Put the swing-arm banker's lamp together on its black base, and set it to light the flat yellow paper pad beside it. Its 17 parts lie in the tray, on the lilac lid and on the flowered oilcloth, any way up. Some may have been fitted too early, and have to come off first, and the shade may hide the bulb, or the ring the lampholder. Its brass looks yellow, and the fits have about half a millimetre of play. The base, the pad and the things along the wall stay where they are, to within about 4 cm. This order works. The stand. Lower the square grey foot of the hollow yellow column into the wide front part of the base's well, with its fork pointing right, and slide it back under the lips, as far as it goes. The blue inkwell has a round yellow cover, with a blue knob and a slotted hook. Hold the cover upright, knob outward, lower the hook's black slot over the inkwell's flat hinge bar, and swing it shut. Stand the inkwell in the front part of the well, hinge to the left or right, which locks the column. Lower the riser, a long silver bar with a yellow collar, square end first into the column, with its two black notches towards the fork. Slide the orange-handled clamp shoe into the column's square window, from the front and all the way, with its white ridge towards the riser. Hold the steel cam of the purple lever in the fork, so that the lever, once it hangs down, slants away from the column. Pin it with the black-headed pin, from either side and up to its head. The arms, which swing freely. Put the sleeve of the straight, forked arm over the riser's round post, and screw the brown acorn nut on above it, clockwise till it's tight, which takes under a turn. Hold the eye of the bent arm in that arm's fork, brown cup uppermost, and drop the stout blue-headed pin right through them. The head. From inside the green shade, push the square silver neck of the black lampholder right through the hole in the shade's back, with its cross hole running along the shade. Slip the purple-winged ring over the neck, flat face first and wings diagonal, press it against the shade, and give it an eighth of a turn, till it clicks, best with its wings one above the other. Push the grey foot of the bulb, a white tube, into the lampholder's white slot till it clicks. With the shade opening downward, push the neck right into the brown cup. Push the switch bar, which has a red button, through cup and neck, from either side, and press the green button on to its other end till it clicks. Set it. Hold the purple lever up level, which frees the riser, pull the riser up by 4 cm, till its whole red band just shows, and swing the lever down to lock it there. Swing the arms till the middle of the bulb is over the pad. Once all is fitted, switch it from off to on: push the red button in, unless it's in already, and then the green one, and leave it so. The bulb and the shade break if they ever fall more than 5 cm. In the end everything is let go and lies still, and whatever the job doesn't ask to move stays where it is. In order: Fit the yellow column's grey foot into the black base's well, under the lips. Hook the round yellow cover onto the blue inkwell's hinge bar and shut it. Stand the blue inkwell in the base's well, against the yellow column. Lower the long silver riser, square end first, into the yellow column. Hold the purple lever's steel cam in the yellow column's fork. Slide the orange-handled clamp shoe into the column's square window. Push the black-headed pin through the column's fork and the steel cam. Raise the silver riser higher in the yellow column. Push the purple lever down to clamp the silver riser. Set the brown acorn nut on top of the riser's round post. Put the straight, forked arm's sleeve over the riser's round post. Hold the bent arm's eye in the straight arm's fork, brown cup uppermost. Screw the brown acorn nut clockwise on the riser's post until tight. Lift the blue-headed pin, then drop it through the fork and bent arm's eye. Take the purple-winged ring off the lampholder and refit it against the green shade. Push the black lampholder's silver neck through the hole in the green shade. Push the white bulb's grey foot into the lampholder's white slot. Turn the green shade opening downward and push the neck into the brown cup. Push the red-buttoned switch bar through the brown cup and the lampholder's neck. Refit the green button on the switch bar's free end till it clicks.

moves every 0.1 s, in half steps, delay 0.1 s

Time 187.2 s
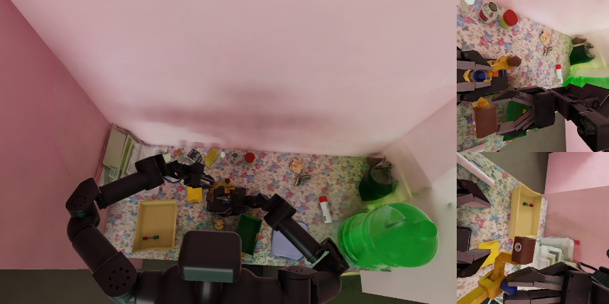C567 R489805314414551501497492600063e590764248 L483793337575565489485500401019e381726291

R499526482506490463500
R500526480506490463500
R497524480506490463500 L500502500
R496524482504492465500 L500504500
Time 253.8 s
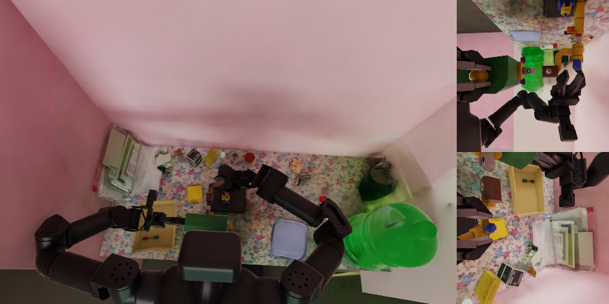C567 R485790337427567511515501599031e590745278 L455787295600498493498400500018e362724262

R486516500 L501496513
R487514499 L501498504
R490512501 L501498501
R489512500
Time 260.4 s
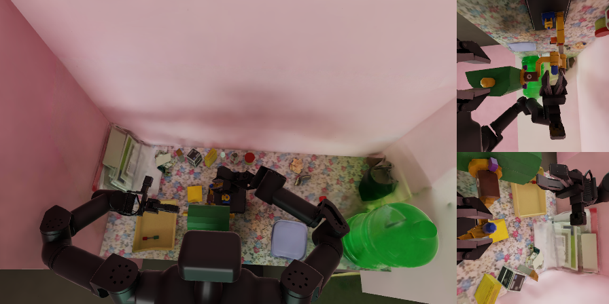C567 R486792335427567509516504599031e589746277 L446791308599508486507401491039e365725269

R511468491473510518500 L487538499523520523500
R508476494472512517500 L489536500523520523500
R507480493472512517500 L486536500523520523500
R504478493472512517500 L489536500523522523500
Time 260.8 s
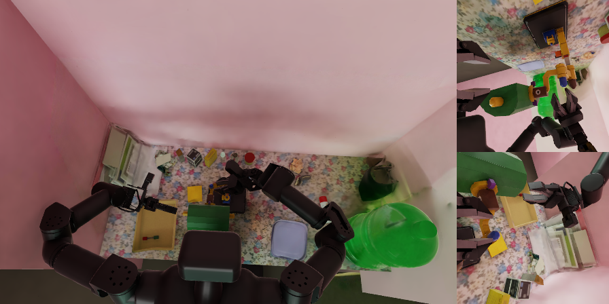C567 R488787332420560501521527594031e592746274 L443798308593527476520406473039e366724271

R507480493472514517500 L489536500523520523500
R507480496472514517500 L490536499523520523500
R508480494470512518500 L486538497523522523500
R507480496470512518500 L486538497521522521500
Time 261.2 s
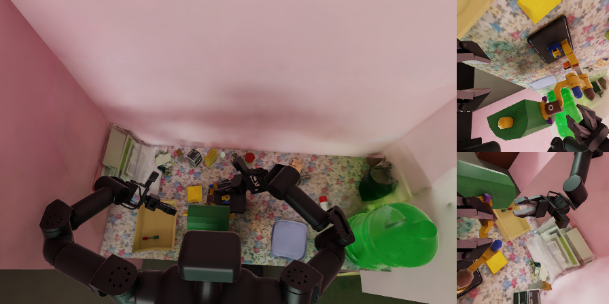C567 R490784328413550495524550583031e592748272 L440806309583546470530416454039e366723273

R507482496472514517500 L487536496521520521500
R507482496472514517500 L487538496523520523500
R507482493472512517500 L486538497523520523500
R508482494470512516500 L486536497521520524500
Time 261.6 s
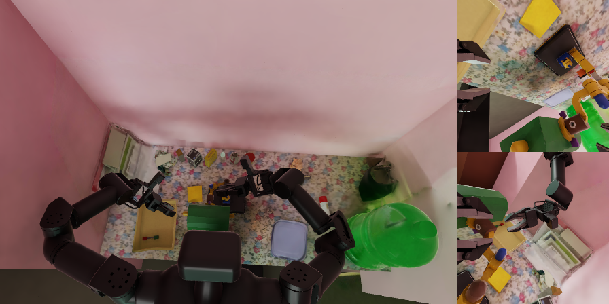C567 R491782326408537493523570567031e593750268 L437813309570564468534431436039e367722274

R508482494469514517500 L487536496521520524500
R510482496472514517500 L487536496523522523500
R510484493472514517500 L484538496520522523500
R508484494473512516500 L487536496518520521500
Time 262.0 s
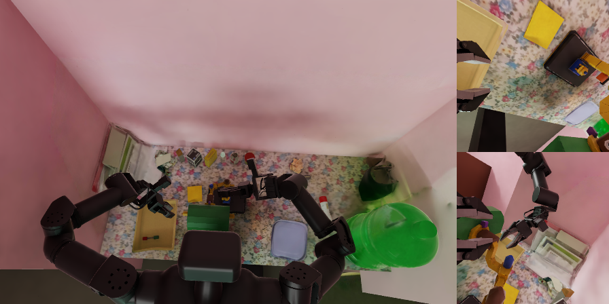C567 R493779323403525494519586547031e593753265 L434820310554579472534449421039e367722275

R506490500483508509500 L493524496511512514500
R506488500482508510500 L496510493503506506500
R507482496475512514500 L496506496
R508488494473512516500 L496504496
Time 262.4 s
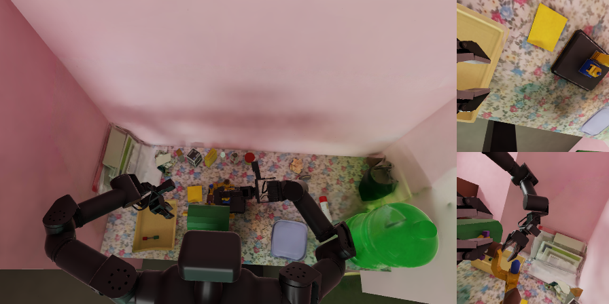C567 R494777321401515496513594530031e594754261 L433824310547585474532457416039e368722276

R508488497477512514500 L497504497
R507490499482510510500 L497504497
R507490499482508510500 L496504496
R506486497480508511500 L496504496
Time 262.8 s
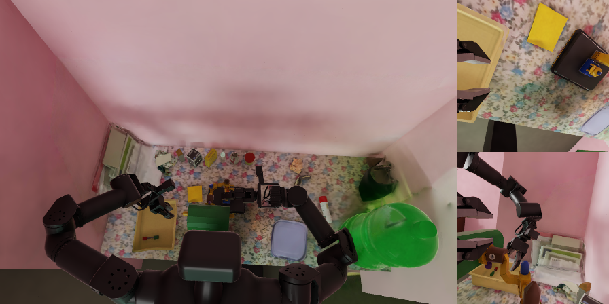C567 R495775318400505501505599511031e596756256 L433824310547585474532457416039e368722276

R507490499482510510500 L496504496
R503494500490506504500 L497504497
R500496503 L497504497
R500492506 L497504497
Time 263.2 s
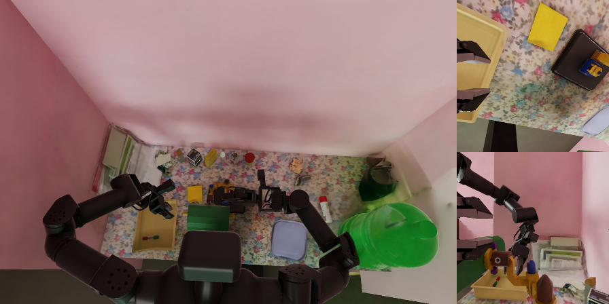C567 R496774317400502505502600501031e597756254 L433824310546585474532457416039e368722276

R500492506 L497504497
R499492507 L497504497
R499492507 L497504497
R499492507 L497504497
R499492507
R499492507
R499492507
R499492504
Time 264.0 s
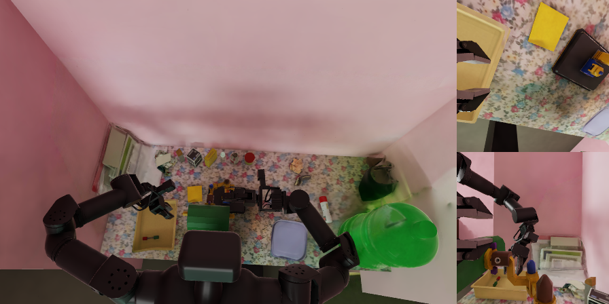C567 R496774318400502505502600502031e597756254 L433824310546585474532457415039e368722276

R499494504
R499496501
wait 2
Le496524482
Le493548465
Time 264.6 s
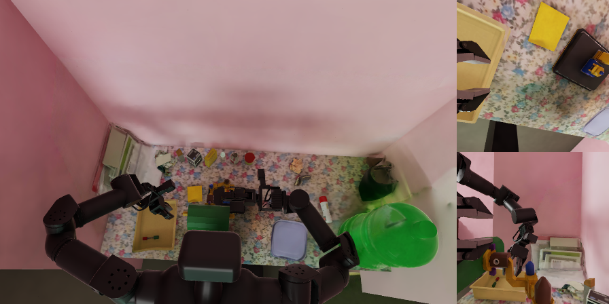C567 R496774318400501505502600502031e597756254 L432824310545585474532457415039e368723275

L504500493e494560455
L504504487e498564453
L504504487e504564453
L508506486e508564455
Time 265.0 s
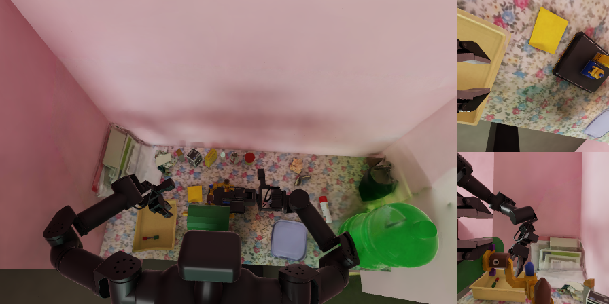C567 R496773318400501505501600502031e597756254 L432824311544586475532458415039e368734268

L508506489e514564455
L508504489e518564456
L508502491e523562458
L508502491e527560459
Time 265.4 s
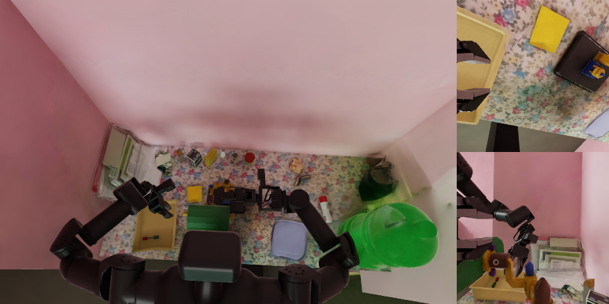C567 R496773318400501505501600502031e597756254 L432824310544586474532458415039e371746260

L508502491e531558460
L508502494e535556462
L508502494e540554463
L507502496e544552465
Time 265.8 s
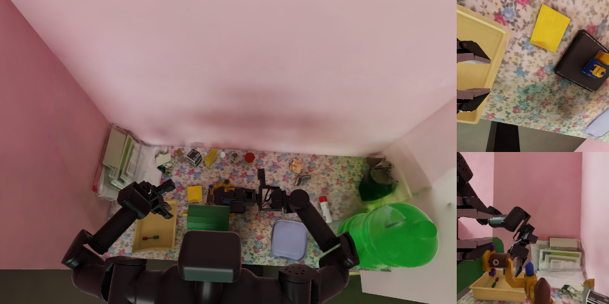C567 R496773318400501505501600502031e597756254 L432824310545586474532458415039e379759252

L507500496e547550467
L507500499e551548469
L507502499e538532479
L506502500
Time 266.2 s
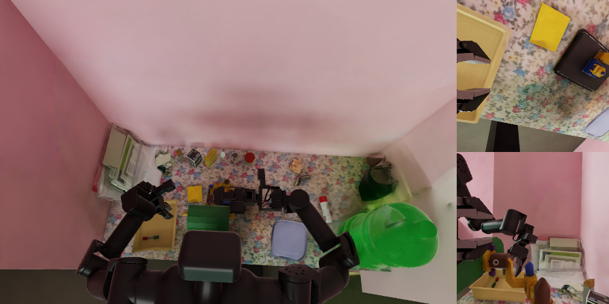C567 R496773318400501505501600502031e597756254 L433824309545585474532457415039e386767247

hold
hold
hold
hold
L475502483507504507487
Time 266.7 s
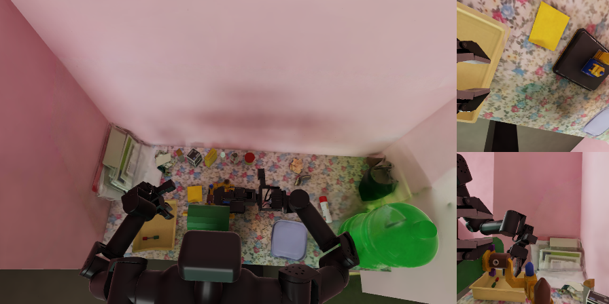C567 R496773318400501505501600502031e597756254 L433824309546585474532457416039e387767244

L450508465516510513487
L445510456514512514490
L443512452511512514500e442450453
L441512452514512517500e441442452
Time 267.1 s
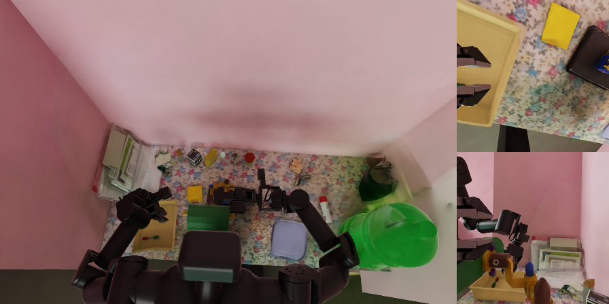C567 R496773318400501505501600502031e597756254 L425826304538590480529468410027e382764238

L441508455511512517500
L446510452511514514500
L441512452514514517500
L445510451511512514500
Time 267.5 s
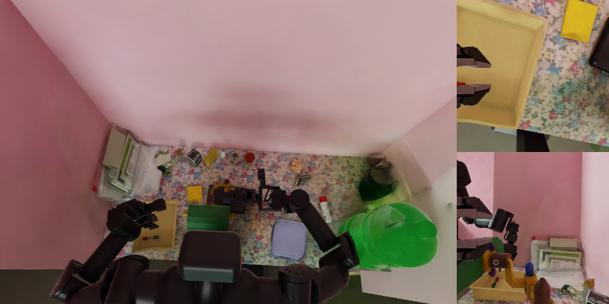C567 R496773318400501505501600502031e597756254 L412828296525596489523483404026e373754226

L448510451510510513500
L450510456510510513500
L457510458507510513500
L466506466507508510500
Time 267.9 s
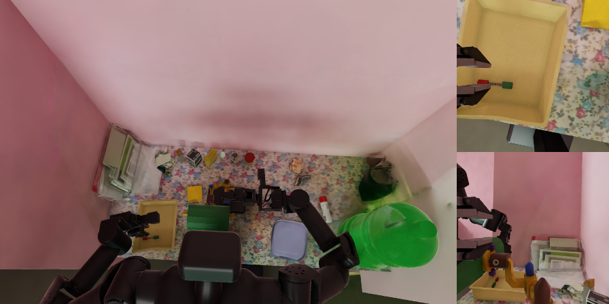C567 R496773318400501505501600502031e597756254 L402829289515599495517493402026e370746216

L474508475504506507500
L480512480503504506500
L484514484504504504500
L487512487
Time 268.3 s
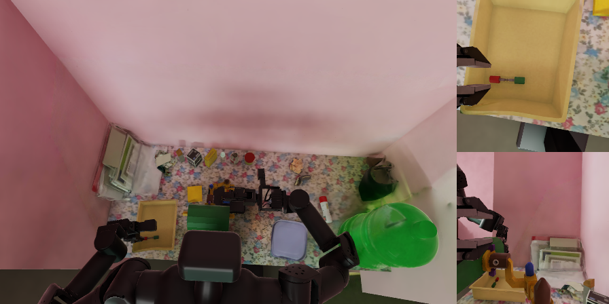C567 R496773318400501505501600502031e597756254 L398831285511599499514497401026e369743212

L490510487503502503500
L490508490
L491508489501502501500
L489508492503502503500
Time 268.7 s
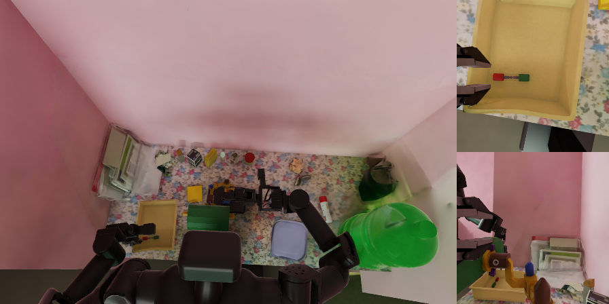C567 R496773318400501505501600502031e597756254 L396833283510600501512499401026e370741210

L494504494
L499502496
hold
hold
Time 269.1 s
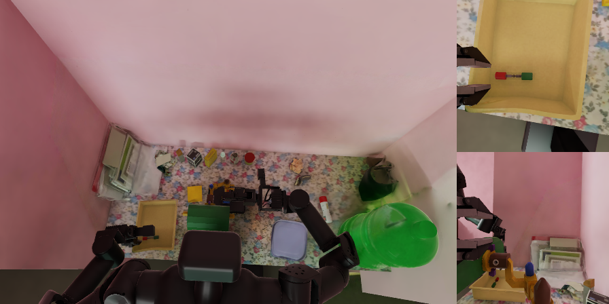C567 R496773318400501505501600502031e597756254 L395834283509600501512500401026e370741209

L503522500
L504540501
L506542500499502499500
L504526504
L503522503
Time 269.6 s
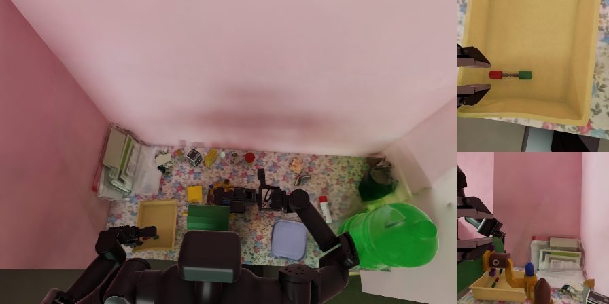C567 R496773318400501505501600502031e597756254 L396840282509600501511500401026e370743210

L504522504
L503520503
L503516503
L503514503
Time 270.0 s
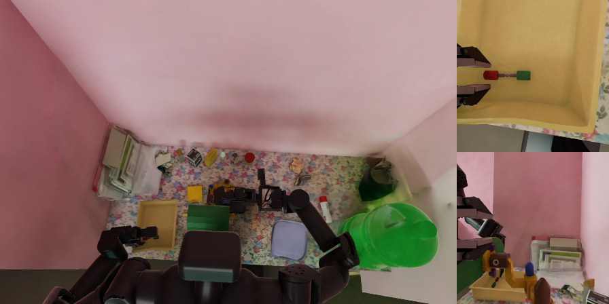C567 R496773318400501505501600502031e597756254 L396844283509600501511500401026e371745212

L503514503
L503514503
L501512501
L501506501
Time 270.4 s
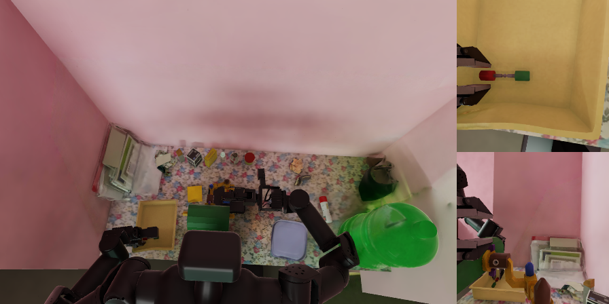C567 R496773318400501505501600502031e597756254 L396847283509600501511500401026e372747213

hold
L501500501501502501474
L501500501500502500474
L503500500500500500485
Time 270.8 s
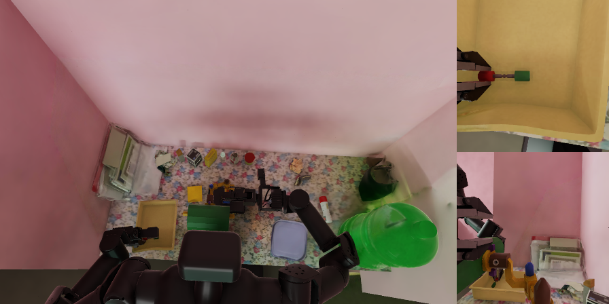C567 R496773318400501505501600502031e597756254 L396848283509600501510500401016e372747213

L501500501500500500485
L500500500500500500485
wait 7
L501470501
L501440501
L504428507
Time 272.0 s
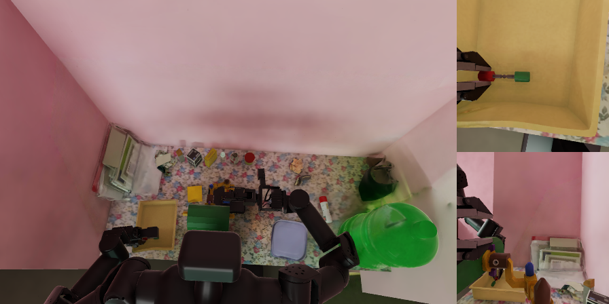C567 R496773318400501505501600502031e597756254 L397844283509600501511500401016e371746212

L506430506
L523442523499502499490
L535454538496502499490
L544456552497502497490
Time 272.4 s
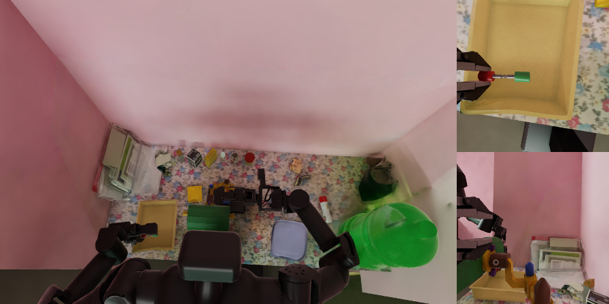C567 R496773318400501505501600502031e597756254 L400831286509600498510497401016e369743214

L530470541
L531474542500504497490
L541472544
L545464559499502499490
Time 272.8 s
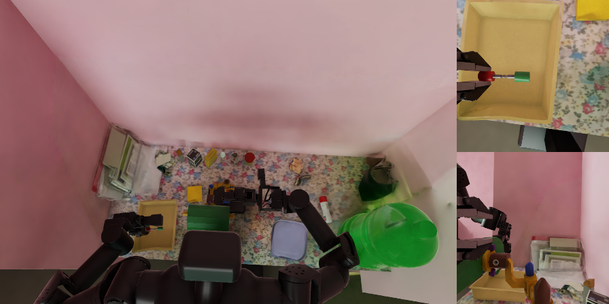C567 R496773318400501505501600502031e597756254 L407825293511599495509494401016e368746223

L533474544
L531474548500502497490
L540472548497502497490
L547464561500502497490
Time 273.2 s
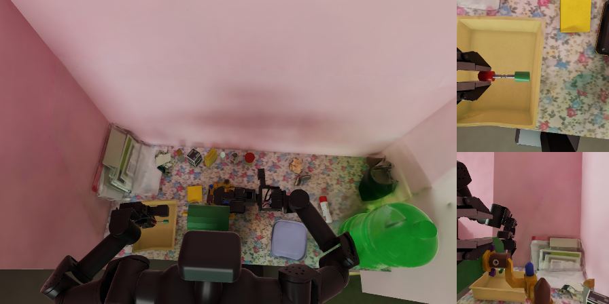C567 R496773318400501505501600502031e597756254 L413821300512599492508491401016e369750232

L534474545
L534474545500502497490
L541470547496502499490e511504574
L550464561497502497490e514500588
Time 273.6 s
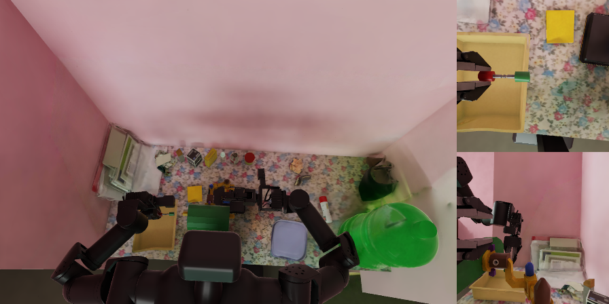C567 R496773318400501505501600502031e597756254 L421816308514598489506488401016e372754243

L530472547
R492496500499500493500 L533472547501502499490
R483494500500502486500 L541470547497502497490
R479490499501500482500 L550464558499502496490e524490581
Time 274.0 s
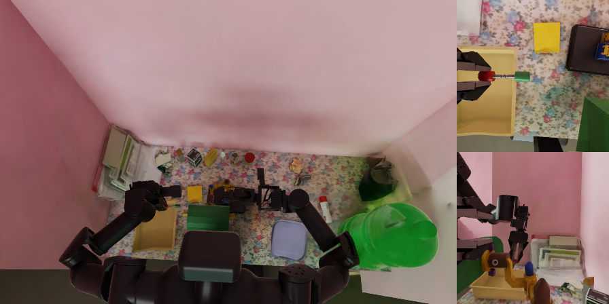C567 R494773318400505506505600502031e597756254 L428811316514598486505486401016e375754255

R487494496499500487500 L534472542e507478564
R486492497500500489500 L530466541500504500490
R483496497500500483500 L541464541496504499490
R480490497499500482500 L554458551496504496490
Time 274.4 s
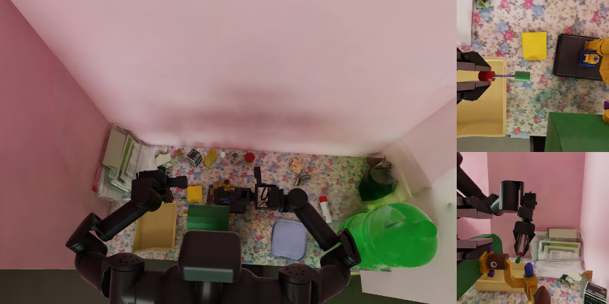C567 R491772318401516506516599501031e597754255 L435806324516597483503482402016e379752267

R487492499500500489500 L538470535e516474555
R494496497 L538464521496502496490e510464552
L540450511490504496490
L555442513489508494490
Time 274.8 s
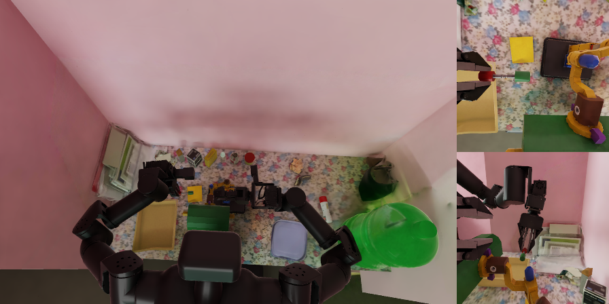C567 R489770318403522506522598501031e598754257 L445798328519595476500476403016e384748279

L540462508493506496490
L533460499493504496490
L538454479487506493490e506460534
L544446479489508492490
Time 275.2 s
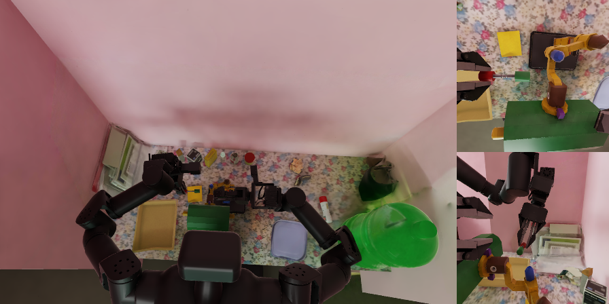C567 R488770318403522506522598501031e598754257 L452791327522592468495468405016e387744286

L531460489493506496490
L527468487493504496490
L525470483493504496490
L523472486494504497490e503470520
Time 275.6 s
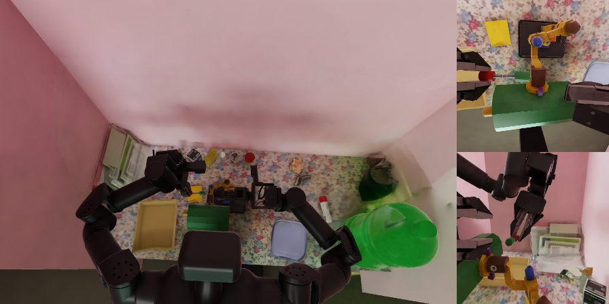C567 R489770318403522506522598501031e598753257 L459783323525588460490461408016e388738291

L518478487494504497490e503470517
L513480493
L510484496499502499490
L510486493496502499490
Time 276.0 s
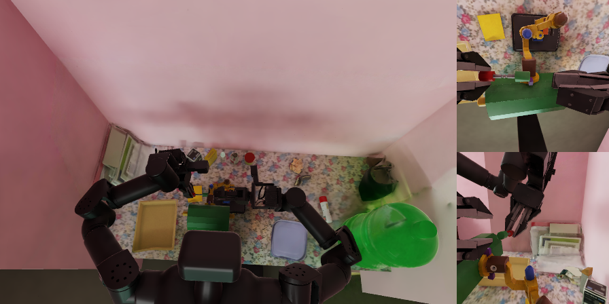C567 R489770318403522506522598501031e598753257 L461780321525587457488459410016e389734293

L511488494496502499490e500474511
L511488494e499468513
L504486499500502500490
L503490497
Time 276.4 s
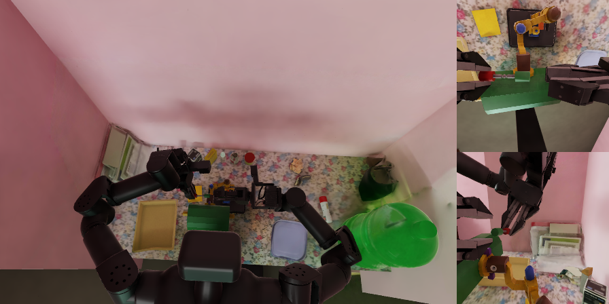C567 R489770318403522506522598501031e598753257 L464777319526585454486456411016e389731295

L503496497
Le499486504
Le499486504
L497496503
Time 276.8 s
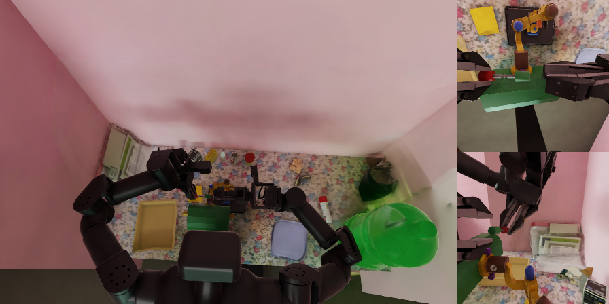C567 R489770318403522506522598501031e598753257 L464777319526585454486456411016e389730296

hold
hold
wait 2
R486504500
R473508501
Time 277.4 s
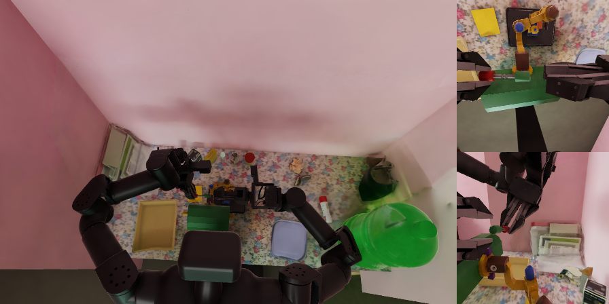C567 R488771318403522506523597501031e597754257 L464777319526585454486456411016e389729296

R469506500500498500500
R475506503
R480504503
R484502501
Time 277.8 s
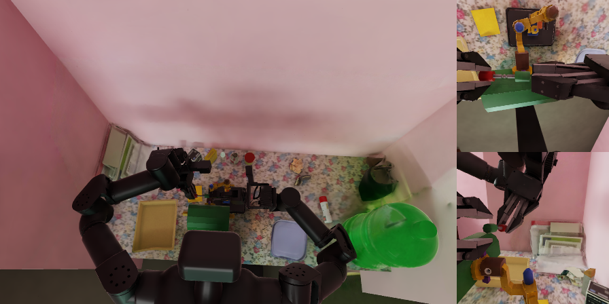C567 R483772318403523506523597501031e594756258 L464777319526585454486456411016e389729296

R487502501
R484502501
R484502501
R484502501
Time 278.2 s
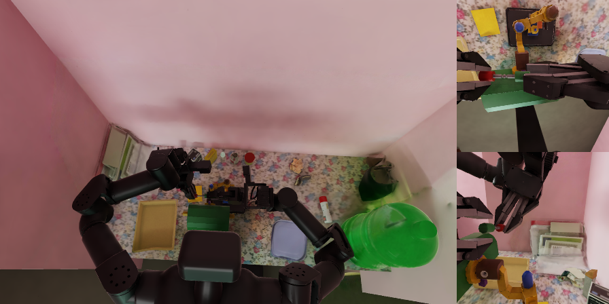C567 R481773318403523506523597501031e593757259 L464777319526585454486456411016e389729296

R492502503501500501469
R496500501501500501469
R499498501500500500480
R499500501500500500483
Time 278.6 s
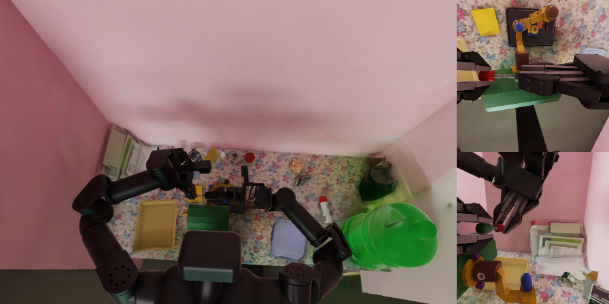C567 R479773318403523506523597502017e592758260 L464777319525585454486456411016e389729296

R499500501500500500483
R499500501500500500483
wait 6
L499500501
L496500501
R503498500 L493502501
R507498499 L493502501e489476500
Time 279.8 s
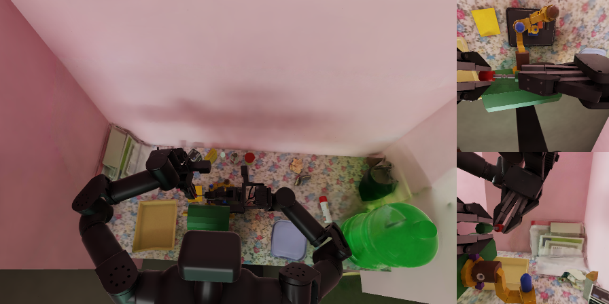C567 R479773318403523506523597502017e592758260 L463777319525585454486456411016e388728296

R511498500 L490502501e487470501
R513496501 L487500504
R513496501 L489502503
R511498500 L490504501
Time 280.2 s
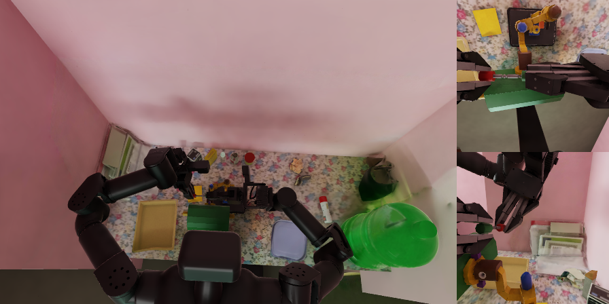C567 R481773318403523506523597502017e593757259 L462777319526585454485456411016e387725296

R511496497 L490504501
R511496497 L492504500e492480500
R506496497 L494504500e494482500
R501498496 L493500507
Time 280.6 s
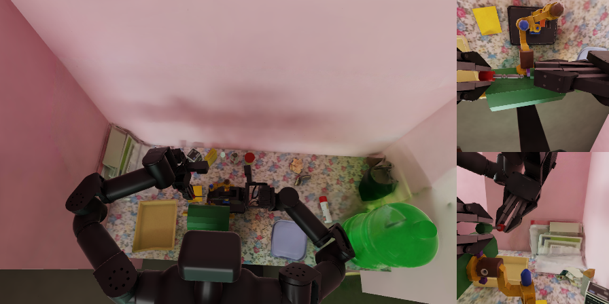C567 R483773319403523506524597502017e594756259 L461777319526585454485456411016e386724295

R501498496 L497502503
R501498496
R501498496
R500498497
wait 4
R520510503501500513490 L489526500497500511490
R540522508501500524490 L479550501494500523490
R542554514499502518490 L484548499494502523490
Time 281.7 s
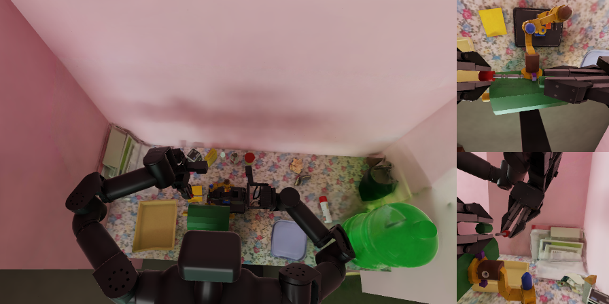C567 R485773318401516505516599504017e594757258 L459781320521586453489455412016e386723296

R530560513499500513490 L490534499497502517490
R518550507499500510490 L493524501497502511490
R514540506499502507490 L494520500497502508490e516482516
R511534503499500507490 L496514501499502507490e514478514
